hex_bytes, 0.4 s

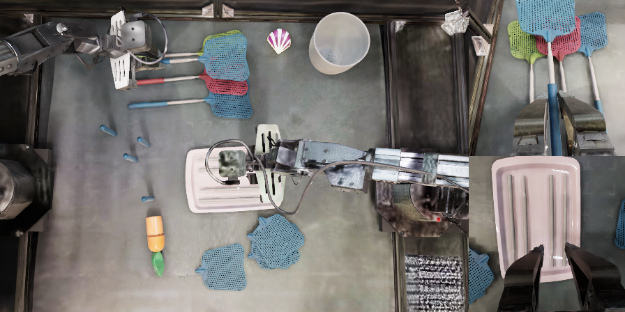R 64 780 52, -34 94 -1, -5 -1 100, 25. L -133 782 286, 70 71 6, 6 1 -100, 11. Camera 854, 4 99 10, 100 -4 0

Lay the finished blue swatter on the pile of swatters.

8008008008008008009B679A7DE86A7B77F7831FFF
